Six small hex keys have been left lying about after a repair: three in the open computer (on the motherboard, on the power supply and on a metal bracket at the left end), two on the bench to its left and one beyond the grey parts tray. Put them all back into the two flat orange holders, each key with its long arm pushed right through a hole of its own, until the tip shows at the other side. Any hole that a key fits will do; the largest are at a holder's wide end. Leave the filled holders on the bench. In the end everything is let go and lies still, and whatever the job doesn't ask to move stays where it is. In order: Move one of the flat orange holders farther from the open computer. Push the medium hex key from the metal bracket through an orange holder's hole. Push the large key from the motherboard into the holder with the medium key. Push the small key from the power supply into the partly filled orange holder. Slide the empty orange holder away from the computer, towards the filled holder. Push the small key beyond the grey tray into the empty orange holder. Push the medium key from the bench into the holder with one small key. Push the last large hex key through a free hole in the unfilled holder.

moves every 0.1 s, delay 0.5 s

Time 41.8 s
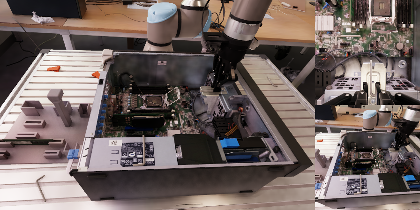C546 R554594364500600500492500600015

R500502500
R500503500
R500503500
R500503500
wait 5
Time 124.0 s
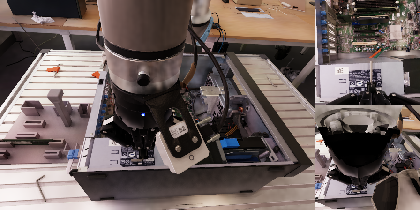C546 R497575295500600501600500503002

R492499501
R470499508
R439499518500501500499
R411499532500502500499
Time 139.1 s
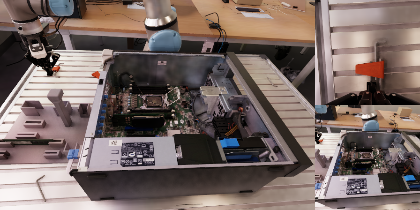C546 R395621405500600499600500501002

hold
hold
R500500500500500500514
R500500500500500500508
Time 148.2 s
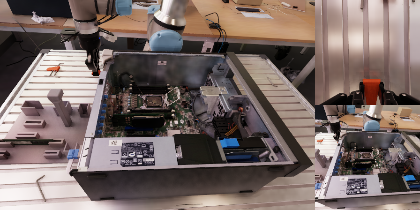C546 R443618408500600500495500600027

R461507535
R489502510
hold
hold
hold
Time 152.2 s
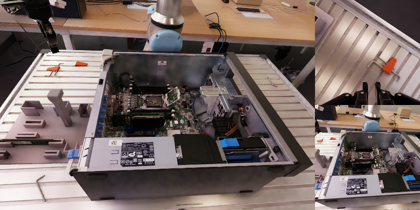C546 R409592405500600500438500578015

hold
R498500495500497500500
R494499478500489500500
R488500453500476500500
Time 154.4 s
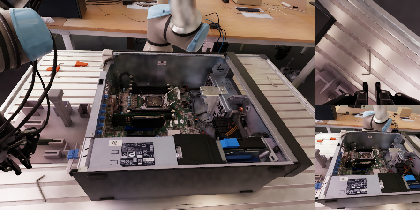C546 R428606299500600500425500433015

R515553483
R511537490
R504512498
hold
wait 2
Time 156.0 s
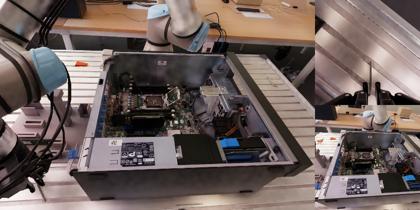C546 R432620294500600500426500433015

hold
hold
hold
hold
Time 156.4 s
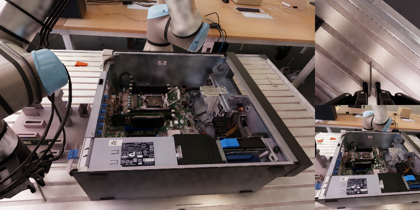C546 R432621294500600500426500433015

hold
hold
hold
hold
R500501500
hold
hold
hold
hold
hold
R500501500
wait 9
R501499501
R501497501
R501498501
R500499501
R500500500
hold
R500500500500500500485
R500500500500500500485
R500500500500500500485
hold
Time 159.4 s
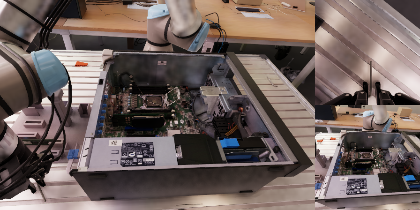C546 R432621294500600500426500433015

hold
hold
hold
hold
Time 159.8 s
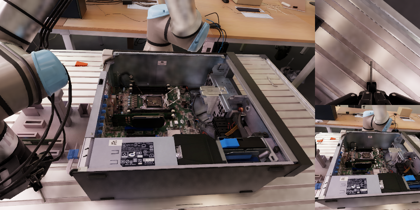C546 R432621294500600500426500433002

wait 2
R500494500
R500488500
R500471500500498500499
R499458499499496500499
R499449499499494500499
R499450499500494500499
R499467499500496500499
R499484499
R500498499
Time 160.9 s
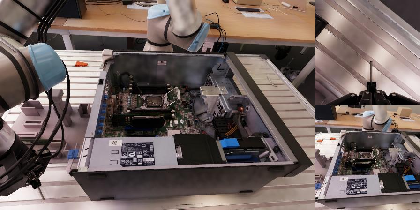C546 R432616294500600501427500432002

hold
hold
hold
hold
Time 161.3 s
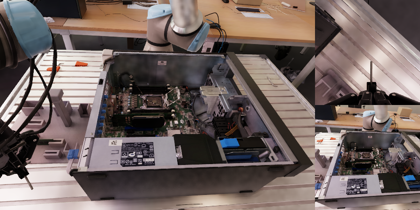C546 R432602294500600501431501427002

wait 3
R494499506
R479496523500503500499
R458494550500507500499
R441492579500511500499
R433492604500514500499
R434491625500516500499
R443493641500518500499
R467496594500512500499
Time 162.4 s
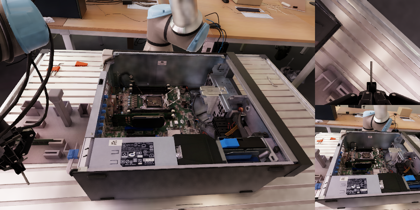C546 R428601299500600500430500429002

R478499598500513500499
R488501608500514500499
R493503649500520500499
R510506634500519500499
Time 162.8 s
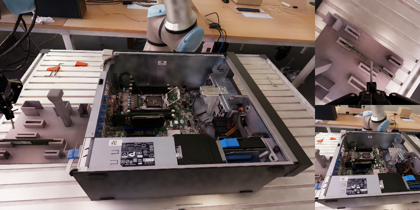C546 R405597336500600500419500442002

R522509618500518499499
R529511597500516499499
R530511576500513499499
R527510554500510500499
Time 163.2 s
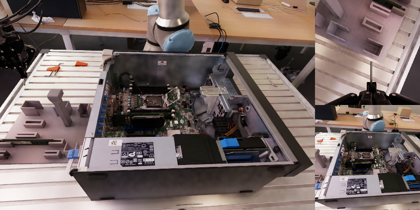C546 R397597377500600500409500458002

R518506532500506500499
R509504514
R503502503
R502502500
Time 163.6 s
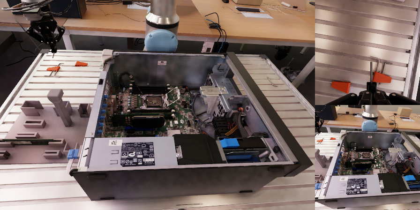C546 R404599418500600500402500478002

R501501500
R501501500
hold
hold
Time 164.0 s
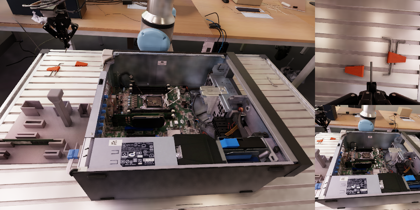C546 R410601429500600500401500485002

hold
R504513510501501500499
R514536531502504500499
R526556549502506500499
R528550544502506500499
R517526523501503500499
R505507506
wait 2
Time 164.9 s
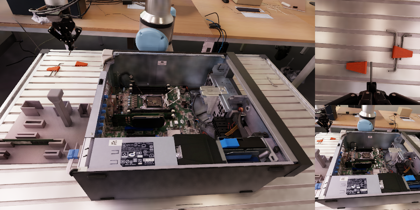C546 R413609435500600501401500488002

hold
hold
R500500500
R500501500
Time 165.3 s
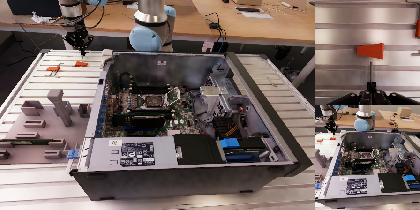C546 R419618443500600502400500492002

R500502500
R501503499
R501504499
R501503498
R501503498500501500499
R501503498
R501503499
R501503499
R501503498
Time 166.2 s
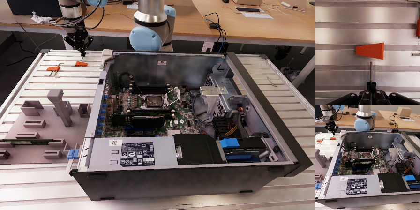C546 R419619443500600502400500492002

R501503498
hold
hold
hold
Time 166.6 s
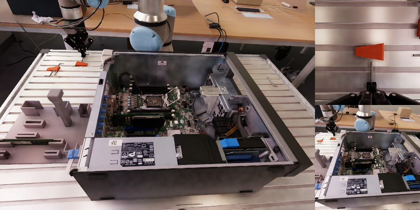C546 R419620443500600502400500493002

hold
hold
hold
hold
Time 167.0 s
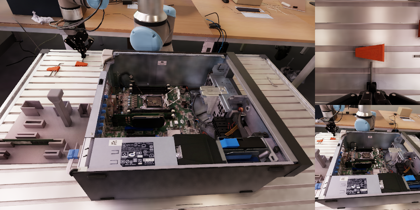C546 R419621443500600502400500493002

hold
hold
hold
R500501500
hold
hold
hold
hold
hold
R500501500
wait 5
R501499499
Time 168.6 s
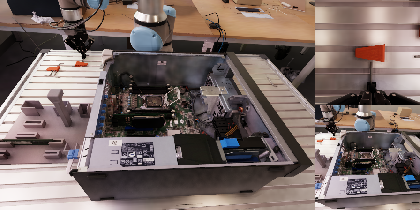C546 R419621442500600502400500493002

R501497497
R501497497
R499498498
R498499500
R498499500
R498498501
R498498501
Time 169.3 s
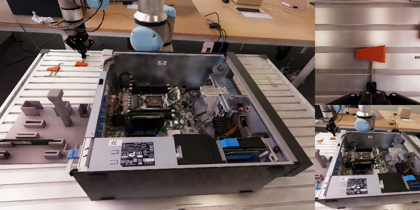C546 R419621442500600502400500493002

hold
hold
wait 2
R500500499
R500500498
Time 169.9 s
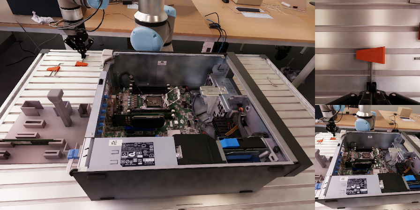C546 R419620442500600502400500493002

R500500497
R500500497
R501500497
R501500497
R500500498
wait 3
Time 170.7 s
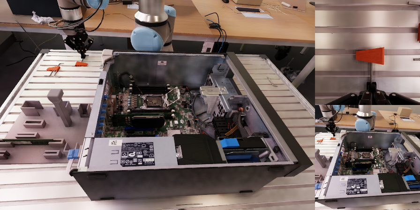C546 R419620441500600502400500493002

hold
R501501501
R501501502
R500501502
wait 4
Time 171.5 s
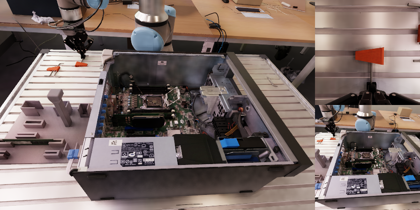C546 R419620441500600502400500493002

hold
hold
hold
hold
hold
hold
R501500501
R501500501501500500499
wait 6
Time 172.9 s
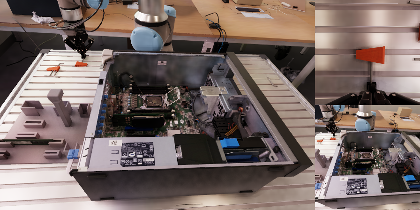C546 R419620441500600503400500493002

hold
hold
R500500499
R500500498
R500500497
R500500498
R500500498
R500500498
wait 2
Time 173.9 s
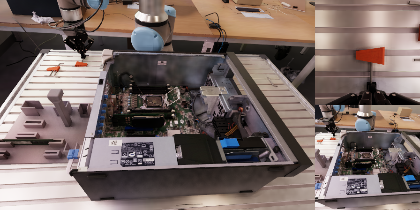C546 R419620441500600503400500493002

hold
hold
R500500497
R500500495
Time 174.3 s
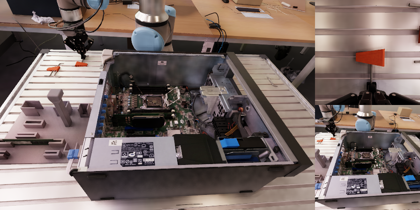C546 R419620440500600503400500493002

R500500494
R500500495
R500500495
R500500495
R500500496
R499500497
R499500497
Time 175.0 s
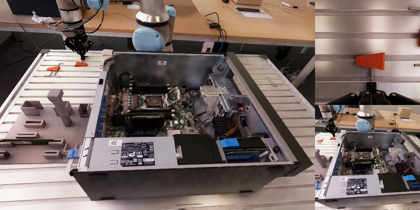C546 R420620438500600503400500493002

R500500497
R500500497
R500500497
R500500497
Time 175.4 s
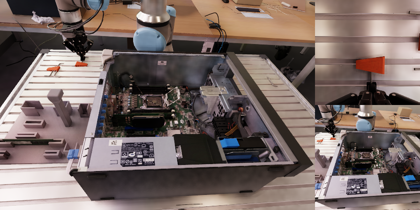C546 R420620437500600503400500493002

R500500497
R500500497
R500500497
R500500498
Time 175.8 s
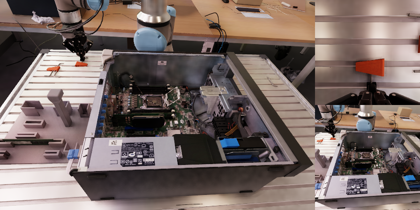C546 R420620436500600503400500493002

R499500498
R499500497
R499500497
hold
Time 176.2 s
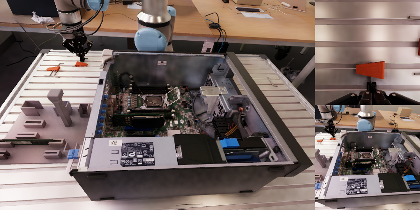C546 R420620435500600503400500493002

hold
hold
hold
R500500500500500500514
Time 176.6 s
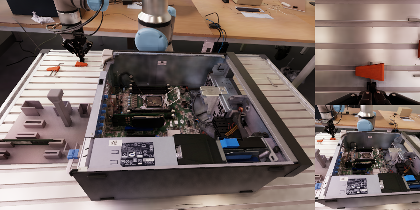C546 R420620434500600503400500493002

R500500500500500500508
R500500500500500500508
hold
hold
hold
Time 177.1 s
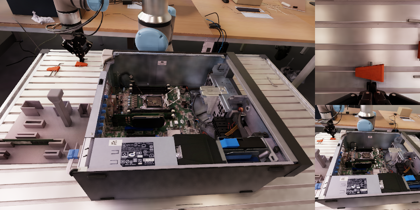C546 R420620433500600503400500493002

hold
hold
hold
hold
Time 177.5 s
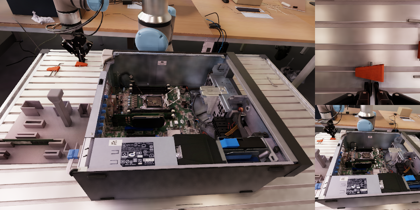C546 R420620433500600503400500493010

hold
R500493500
R500486500
R505473486500502500500
R510467473499504500500
R513462462499505501506
R513462462499505501506
R513462461500504500505
R514462461499505500500
R513463461499505500500
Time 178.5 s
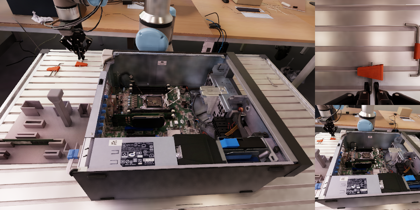C546 R421615431500600503400500494010

R514463462499505501500
R513462461499504500500
R514462462499505500500
R513462461499505500500
